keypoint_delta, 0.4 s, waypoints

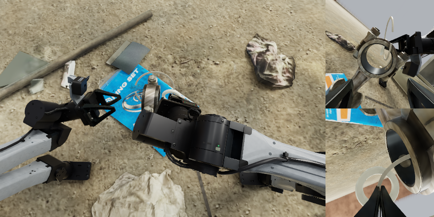R 18 424 163, -12 63 77, -92 -36 15, 3. L -156 459 162, 98 -13 15, 2 -65 -76, 72. Camera 717, -1 95 30, 100 2 0

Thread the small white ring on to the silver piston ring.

R509491538469546440479548442 L500500500500497497500503503
